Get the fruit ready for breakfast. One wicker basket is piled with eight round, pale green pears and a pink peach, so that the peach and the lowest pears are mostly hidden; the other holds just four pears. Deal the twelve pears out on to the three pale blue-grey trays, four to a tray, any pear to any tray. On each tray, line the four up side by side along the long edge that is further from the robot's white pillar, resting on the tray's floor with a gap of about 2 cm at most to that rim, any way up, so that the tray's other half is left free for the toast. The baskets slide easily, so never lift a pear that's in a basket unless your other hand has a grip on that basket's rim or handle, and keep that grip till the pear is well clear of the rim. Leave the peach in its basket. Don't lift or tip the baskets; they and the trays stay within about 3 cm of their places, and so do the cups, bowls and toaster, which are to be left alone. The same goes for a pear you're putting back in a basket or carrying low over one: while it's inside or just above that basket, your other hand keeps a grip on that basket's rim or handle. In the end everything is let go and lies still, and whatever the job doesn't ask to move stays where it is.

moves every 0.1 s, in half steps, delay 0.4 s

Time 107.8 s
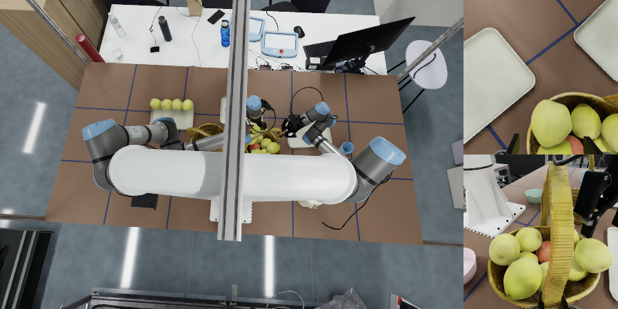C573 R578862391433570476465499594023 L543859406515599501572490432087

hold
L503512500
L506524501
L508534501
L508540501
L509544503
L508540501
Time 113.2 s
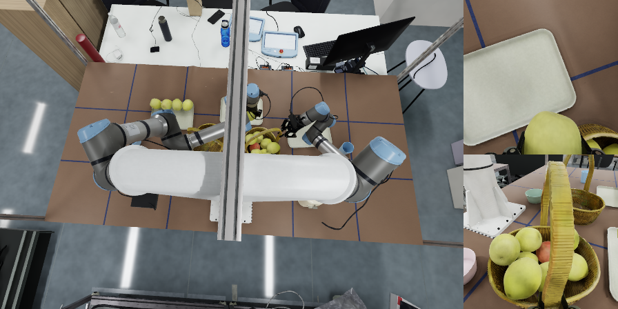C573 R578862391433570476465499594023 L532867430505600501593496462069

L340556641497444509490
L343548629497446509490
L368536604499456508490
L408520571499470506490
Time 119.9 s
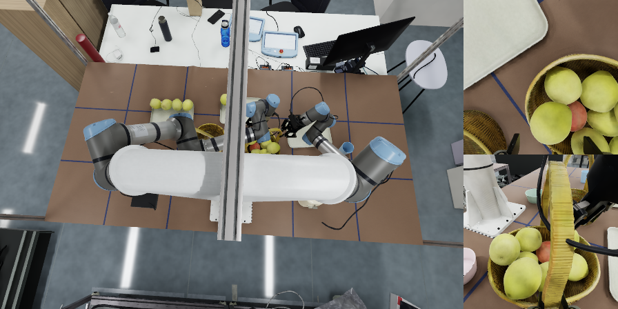C573 R578862390433570476465499594023 L537863393474593475581508443087

hold
hold
hold
L496514498
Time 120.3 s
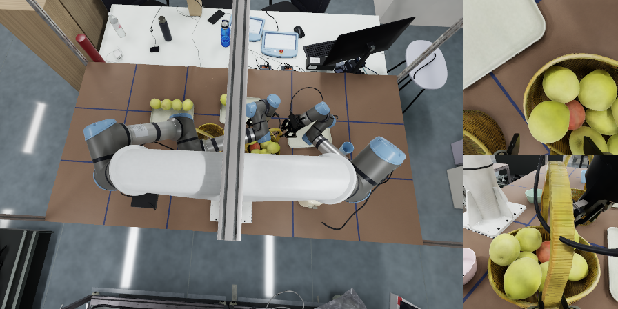C573 R578862390433570476465499594023 L538863393474593475581507442087

L492524496
L490536492
L488544489
L488550486
L490542490
L489544488
L488544489
L486546488
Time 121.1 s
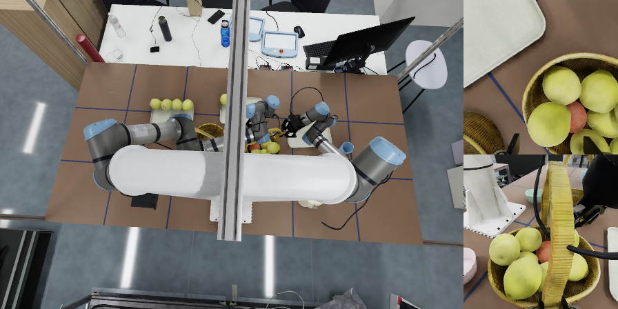C573 R578862390433570476465499594023 L537866392474593475581507442087

L484548487
L484550487
L484548487
L488538489500500500460
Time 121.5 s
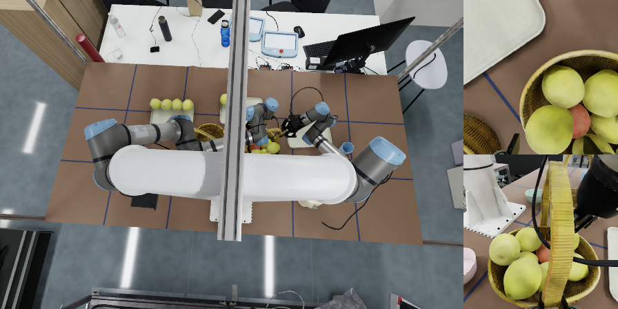C573 R578862390433570476465499594023 L536870391474593475581507442087

L490528492500500500460
L494518495500500500460
L496510498
L498506497500500500460
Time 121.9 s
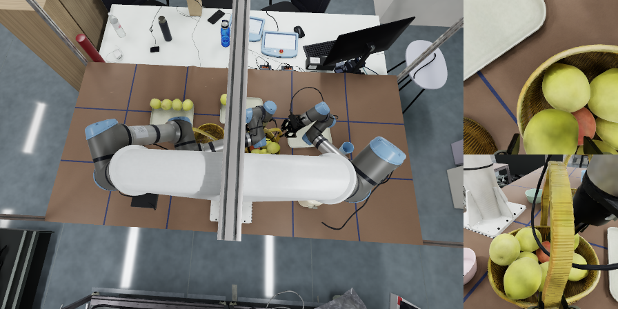C573 R578862390433570476465499594023 L535875390474593475581507442087

L499504498500500500460
L507462510500500500460
L518418522500500500460
L511374541506486501490
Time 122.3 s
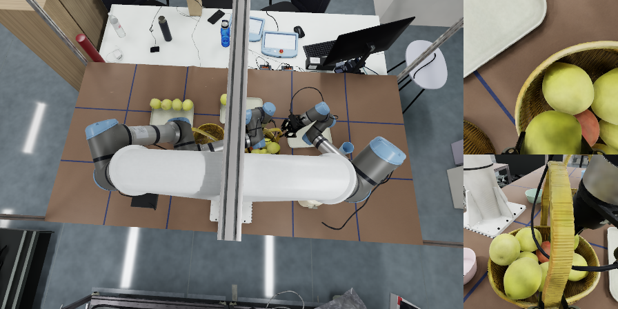C573 R578862390433570476465499594023 L534878389474594475581507442072

L506338561513470498490
L501366553513472498490
L492358559518462497490
L487352565519456496490
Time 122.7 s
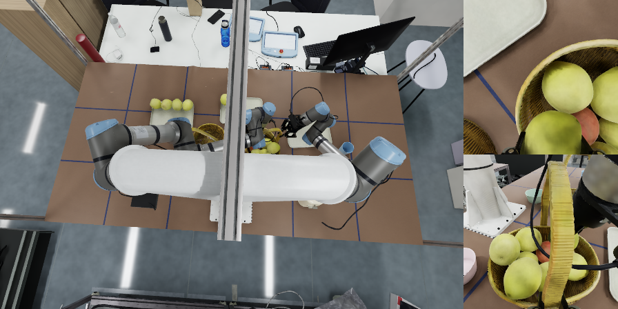C573 R578862390433570476465499594023 L534875389474593475581507442072

L486382554516464499490
L489414540512474499490
L493448525507484500490
L495472513503492500490
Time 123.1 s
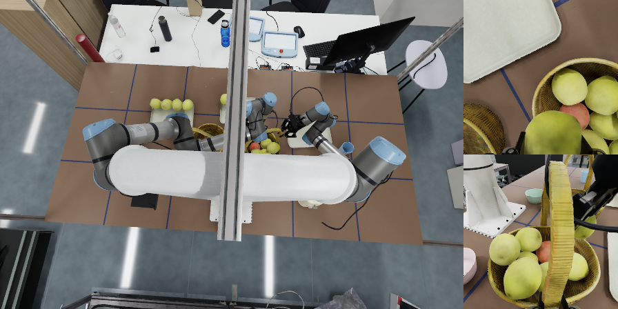C573 R578862390433570476465499594023 L535859396477595478588510453072

L499482508
L499488506
L501490504
L502492503
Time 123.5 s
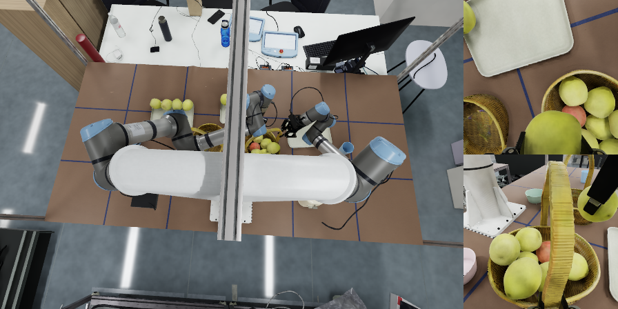C573 R578862390433570476465499594023 L533848401480596480593512464072

L504496502
hold
hold
hold
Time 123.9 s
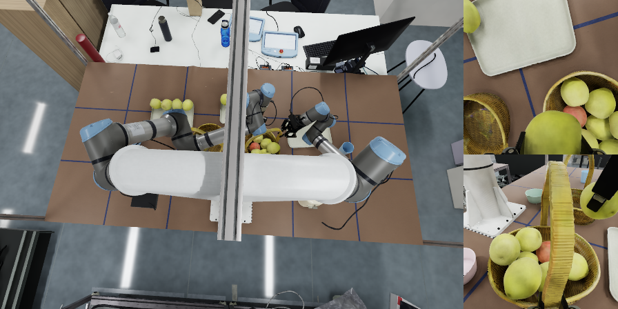C573 R578862390433570476465499594023 L533846401480596480593512466072

L499504498
hold
hold
hold
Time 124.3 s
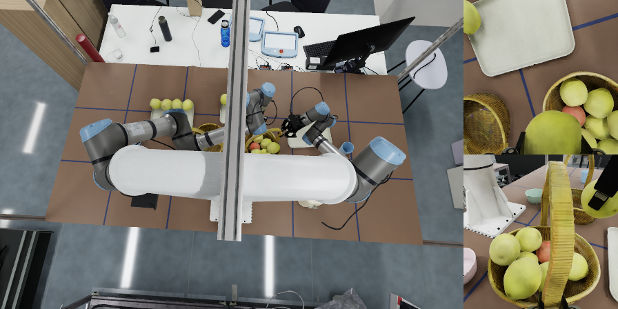C573 R578862390433570476465499594023 L533846402481596480593512466072

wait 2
L500506503502498499490
L500514517506492501490
L499526537509482503490
L497542563515470504490
L492558591522456504490
L487568618528444505490
L483580641534434503490
L473590658537426504490
L463598672540418501490
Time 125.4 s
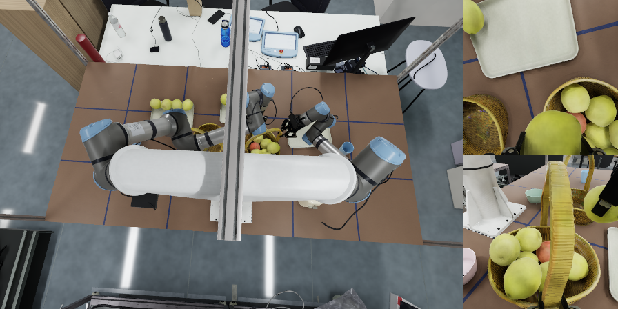C573 R578862390433570476465499594023 L533849405481597482595513472072

L454600678542414500490
L444598683542410497490
L436596681544410496490
L428588677543412492490
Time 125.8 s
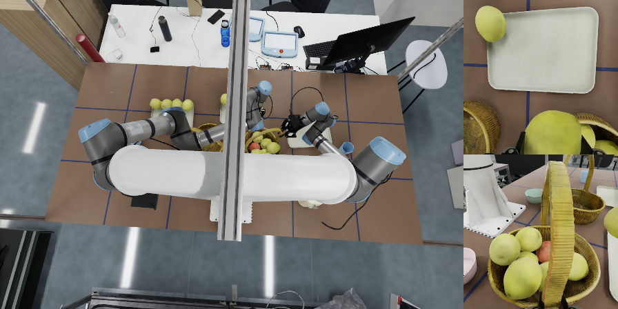C573 R578862390433570476465499594023 L532858420483598490599517499072

L426580666542414490490
L425568655539420490490
L425560637535428488490
L430550620529438489490
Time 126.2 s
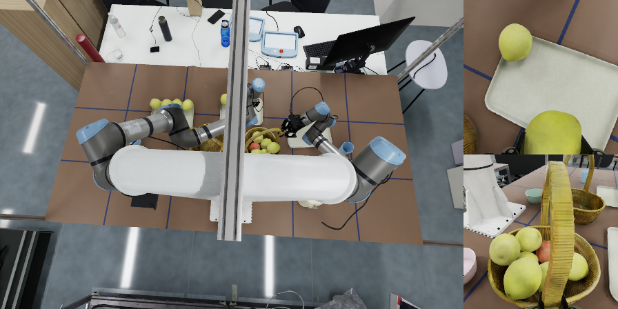C573 R578862390433570476465499594023 L526871441485599502592514537072

L441536597525450490490
L453524572517462493490
L470512548511476495490
L483504529508486497490
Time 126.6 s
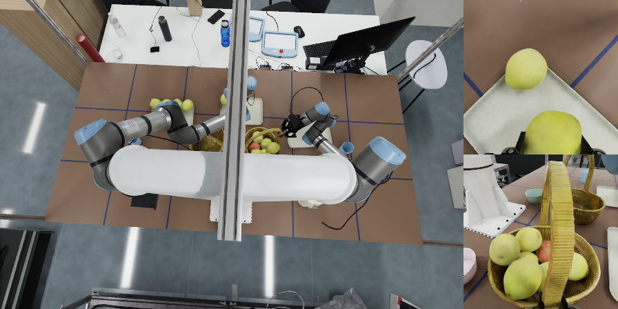C573 R578862390433570476465499594023 L517880459486598513575502567072

L493498517503492498490
L498496511
L499494508
L500494507
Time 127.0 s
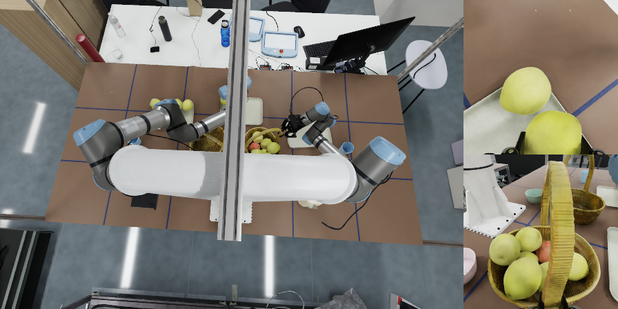C573 R578862390433570476465499594023 L511885468486597519562494578072

L502492506
L501494504
L501496502
hold
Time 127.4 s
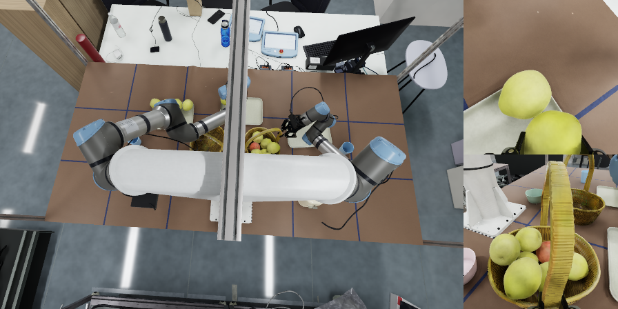C573 R578862390433570476465499594023 L510885469486597519560493580072

hold
hold
hold
R501500502500500500537 L502512499
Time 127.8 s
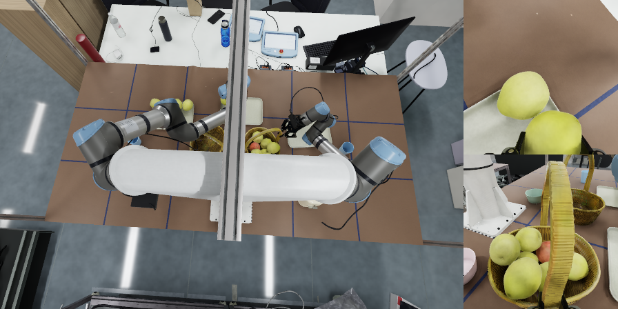C573 R578862390433570476465499594023 L510884470487597519560492580072

R501500502500500500537 L503526498
R501500502500500500537 L505538497
R498500501500500500537 L508544494
R498500501500500500534 L508538494500500500516
R498498501500500500516 L505526494500500500516
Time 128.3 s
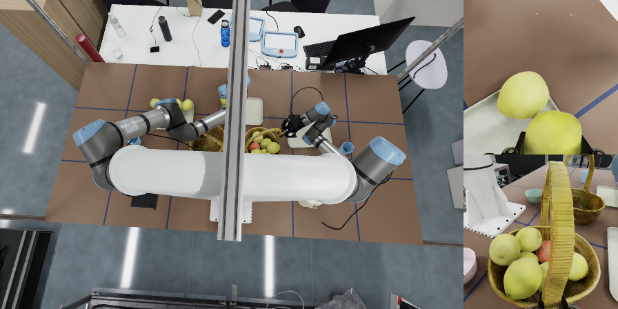C573 R578862390433570476465499594023 L510884470487597519560492580072

L504516495500500500516
L504510495500500500516
R531464513 L507462485500500500516
R563432524 L511416478
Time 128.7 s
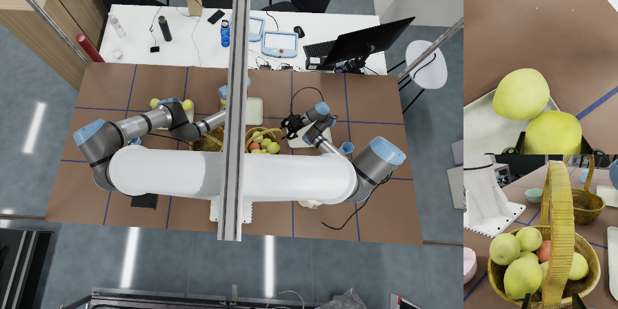C573 R578862390433570476465499594059 L511888470487597520560492580072

R562408491505500487528 L496374463506516501472
R554418480507502485528 L487392468506516501472
R539410437511502470528 L469374463510530500472
R527402403516504460528 L456362455513540498490
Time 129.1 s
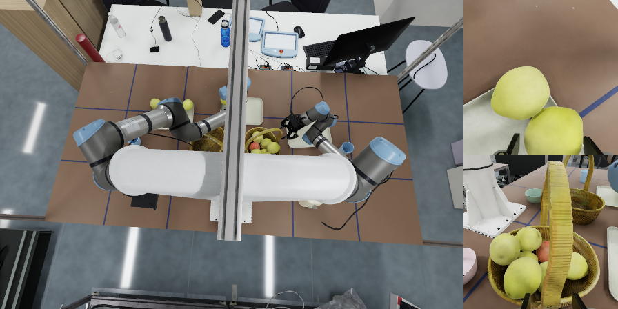C573 R579861391433571476465499594060 L512888470487597520560492580087

R521390376519504450517 L449346448516550499483
R516412394515502458500 L456376458513540498500
R517408381517502454500 L451368454514544500500
R518404375517502451500 L450362452516546499500
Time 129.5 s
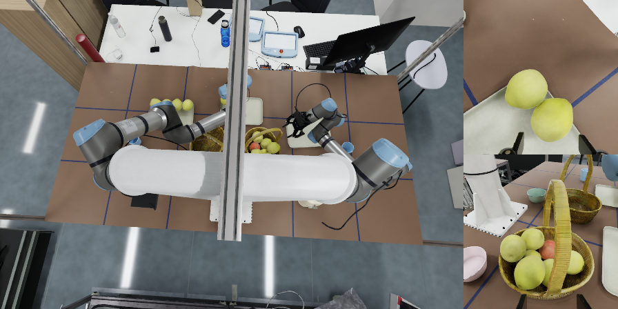C573 R585851390438575478466499594077 L512874466488597523565490575070

R517392364519504447500 L446346447519552499500
R517414391516504457500 L456376458514542500500
R518406385517504454500 L454368454516546499500
R515432416512502468500 L464406466512532499500
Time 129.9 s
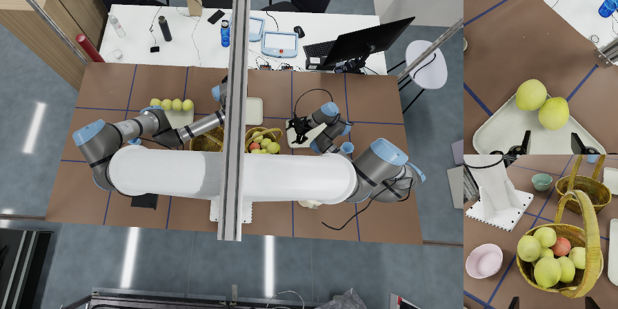C573 R587839377452587485467498595087 L508857460495595530578485561060

R510452442508502477500 L474434477507522500500
R509472464505500487500 L481462487506512501500
R506486481503500493500 L487482495503506500500
R503494491 L489492498
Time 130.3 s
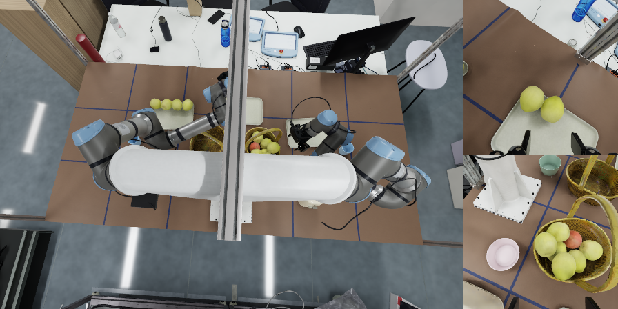C573 R588828363470595493469497595087 L503841454502593537588481543060

R501498494 L492498499
L493500500
L496500501
hold
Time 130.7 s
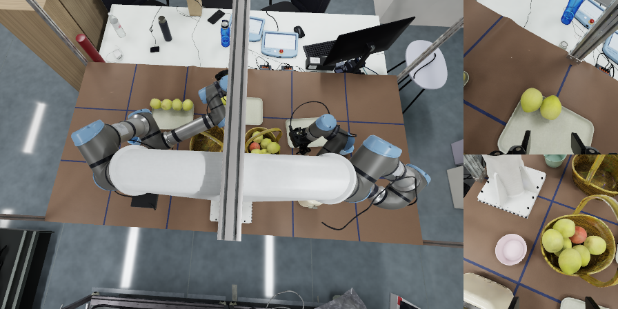C573 R589823358477597496469497595087 L501835452505592539591480536060

hold
hold
hold
hold
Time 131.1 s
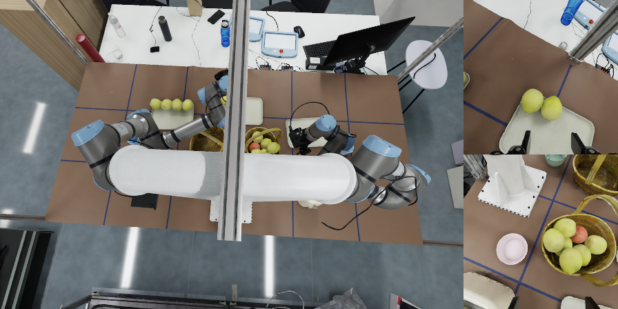C573 R589823357478597496469497595087 L500834452505592539591480536060

L504506495500504500500
L510516483500512500500
L520532462501528502500
L530552435503544500500
L541568405506562501500
L550582375510578500500
L552588347514592500500
L554588321518604497500
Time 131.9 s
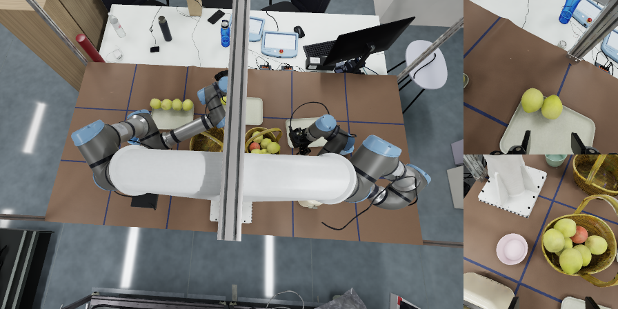C573 R589823357477597496469497595087 L500836451506592539593480532060

L550582299521610495500
L545570281527614493500
L537554270530614491500
L526538265534612489500
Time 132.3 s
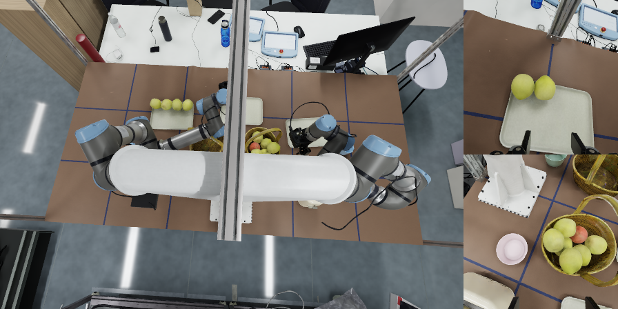C573 R589823357477597496469497595087 L506845438518590539598480502060

L518520266537606487500
L507504276537600484500
L500490290536590482500
L492478310535580483500
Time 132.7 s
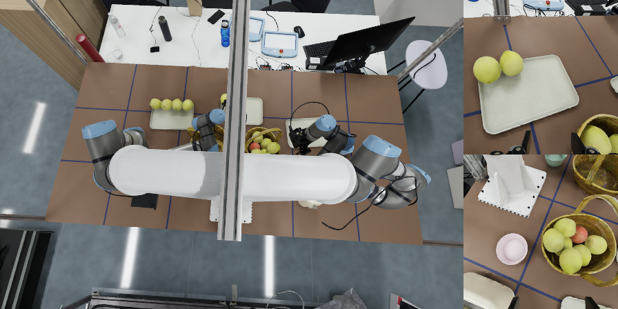C573 R589823357478597496469497595087 L511854413537586535588480456060

L489472337532566483500
L488472367526554485500
L490476402519538489500
L493482437511524492500
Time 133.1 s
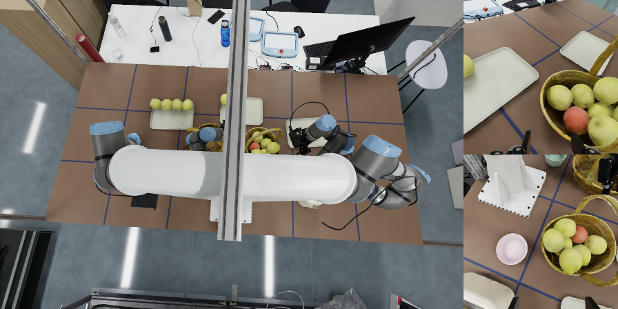C573 R589823357478597496469497595087 L512856386555579527560485421060

L496488463507514495500
L500492478503508498500
L501494487
L501496492
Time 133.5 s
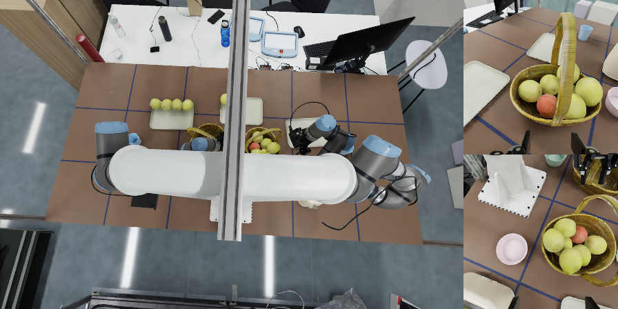C573 R589823357478597496469497595087 L511853370566572521539492408060

L501496494
L501498494
L502498496
hold
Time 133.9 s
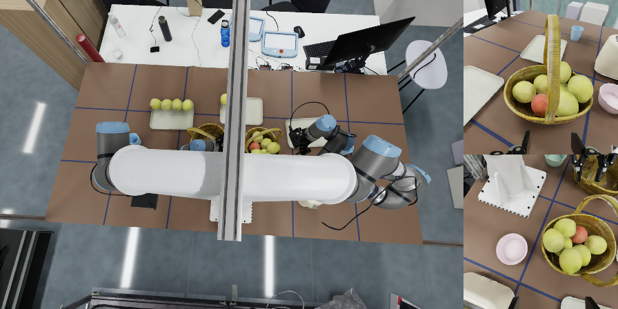C573 R589823357478597496469497595087 L511853367567571520535493407060

hold
hold
hold
hold
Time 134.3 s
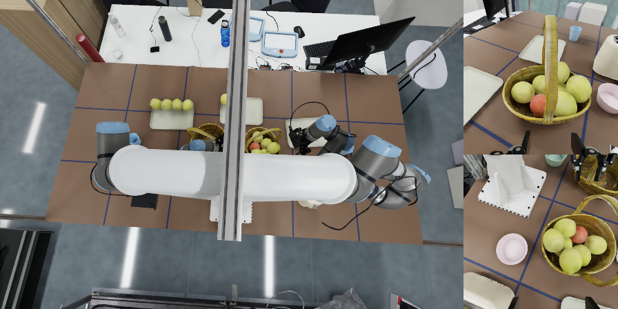C573 R589823357478597496469497595087 L511852366568571520534494406060

L508508504
L516518506
L523526508
L530532511
L532534512
L534534513
L534534513
L529532514
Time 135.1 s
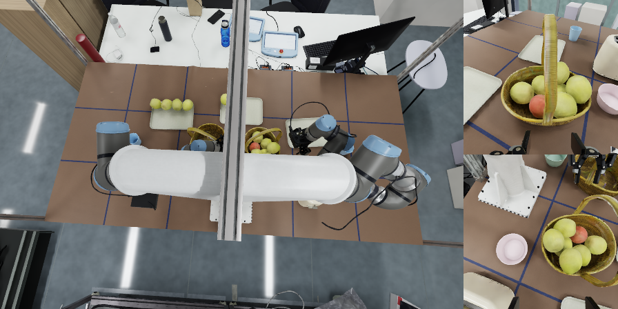C573 R589823357477597496469497595087 L512853366568571520534493406060

L528530512
L525528512
L522526511
L522524511
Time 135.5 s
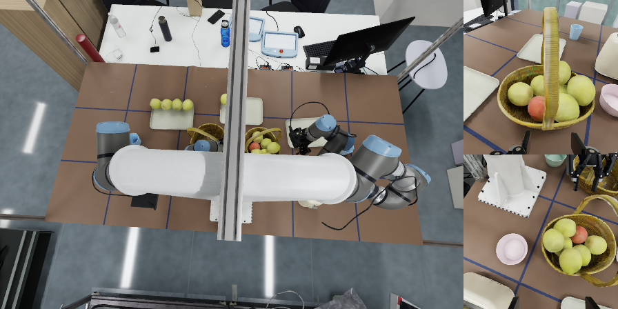C573 R589823357477597496469497595087 L517858367568571519534493406060

L520522511
L518520509
L516518509
L514516510
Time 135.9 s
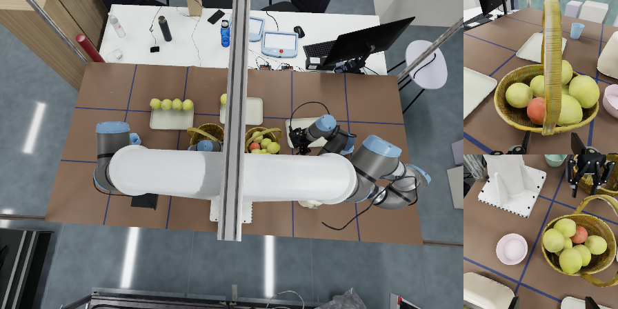C573 R589823357477597496469497595087 L520861368568571519534493406060

L513514508
L511512509
L510512508
L510510508
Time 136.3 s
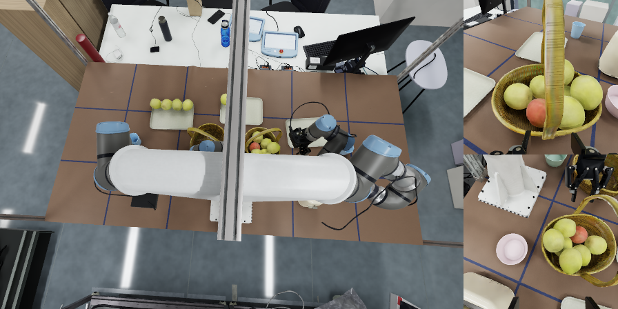C573 R589823357477597496469497595087 L522863369568571519534493406060

L507510507
L507508507
L506508505
L505508507
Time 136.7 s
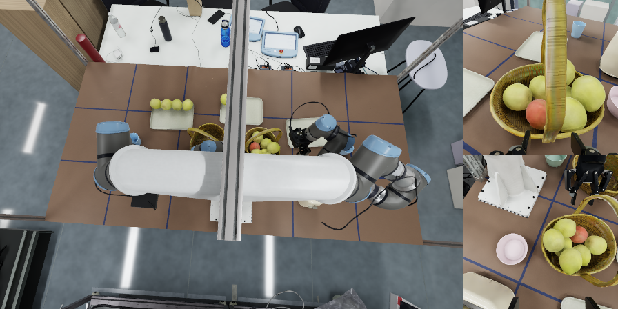C573 R589823357477597496469497595087 L524865370568571519534493406060

L505508507
L505508507
L505506507
L505506507
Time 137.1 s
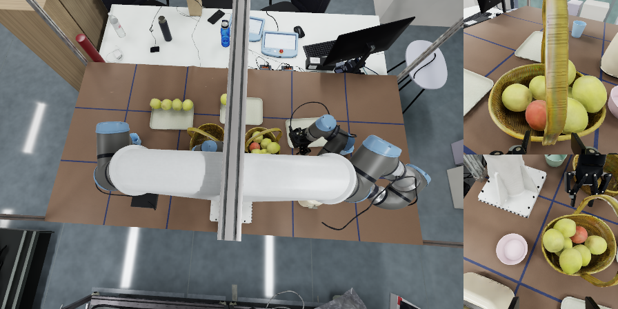C573 R589823357477597496469497595087 L525866370568571519534493406060

L505506507
L505506507
L505506507
L505506507
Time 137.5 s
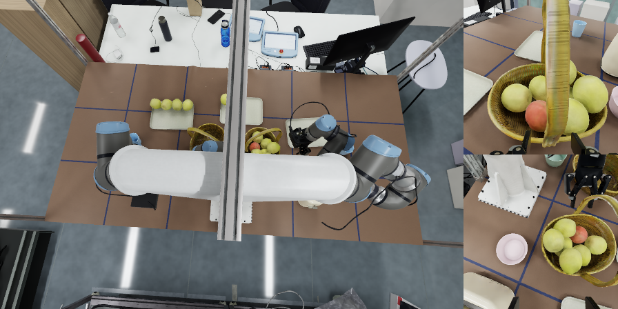C573 R589823357477597496469497595087 L526867370568571519534493406060

L503506505502500499460
L501504504502500499460
L501502504500500500460
hold
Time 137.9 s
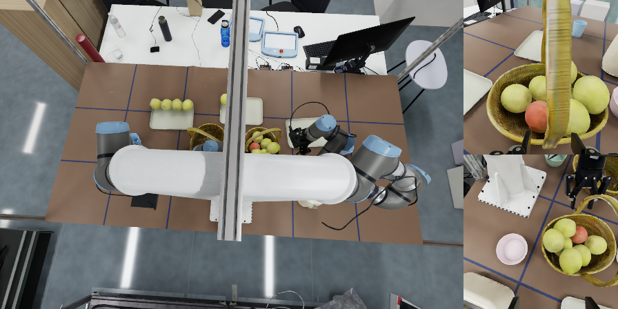C573 R589823357477597496469497595087 L526867370568571519534493406060

L500502503500498500460
L500502503500498500464
L498502504500498500478
L498502504500500500478
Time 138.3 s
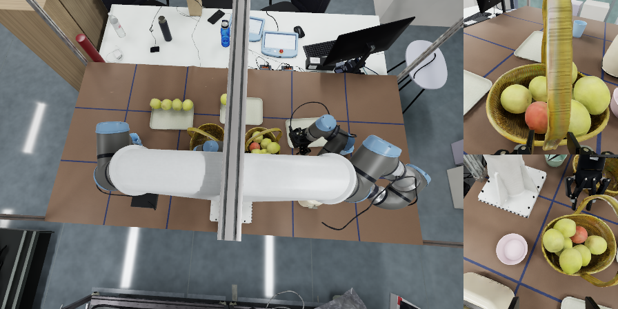C573 R589823357477597496469497595087 L527868371568571519534493406043

L498502501500500500478
hold
hold
hold
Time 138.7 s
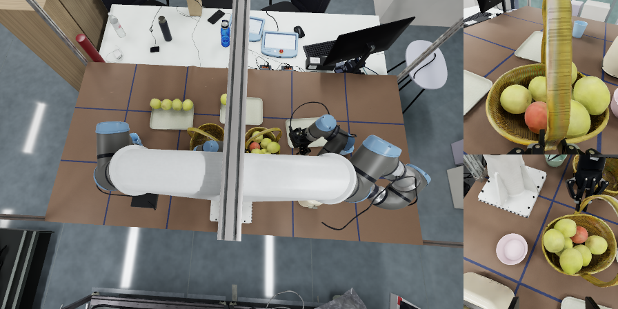C573 R589823357477597496469497595087 L527867371568571520534493406022

R491518504500500497500
R464562515501502492500
R423622522504506485500
R374678519505508479500
R334710503510508479500
R358670496509506484500
R353658478510506486500
R377620471509504492500
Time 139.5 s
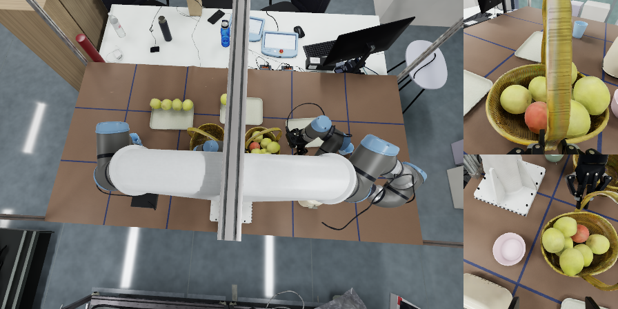C573 R585830358481598496470498595087 L527867371568570520534493406022

R410584475507504495500
R441552482
R466526490
R482512495
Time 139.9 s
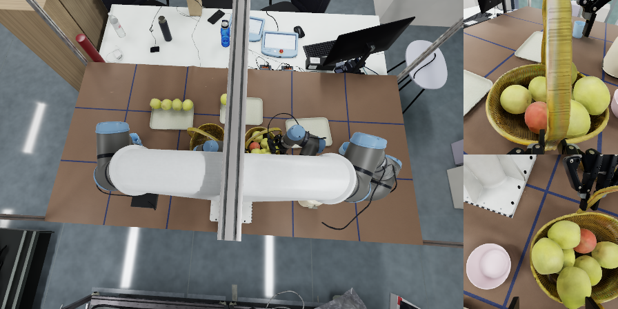C573 R570850359488599499472497596087 L527867371568570520534493406022

R491504497
R494502499
hold
hold
